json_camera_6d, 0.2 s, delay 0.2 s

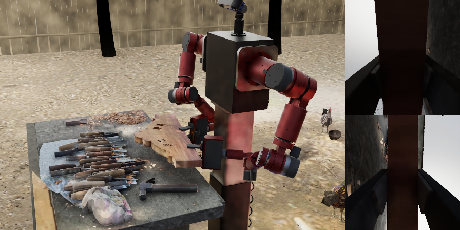R 51 93 2050, -81 14 -56, 5 -95 -30, 32. L 78 162 1836, -99 -8 8, -5 95 30, 32. Camera 876, 0 -94 -34
{"right": {"position": [0.051, 0.093, 2.050], "rotation": [0.578, 0.275, -0.768, 0.049, -0.952, -0.304], "gripper": 0.032}, "left": {"position": [0.078, 0.162, 1.836], "rotation": [0.095, -0.298, 0.950, -0.049, 0.952, 0.304], "gripper": 0.032}}

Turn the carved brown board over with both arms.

{"right": {"position": [0.033, 0.081, 2.041], "rotation": [0.579, 0.269, -0.770, 0.068, -0.957, -0.283], "gripper": 0.000}, "left": {"position": [0.060, 0.147, 1.825], "rotation": [0.094, -0.277, 0.956, -0.070, 0.956, 0.284], "gripper": 0.000}}
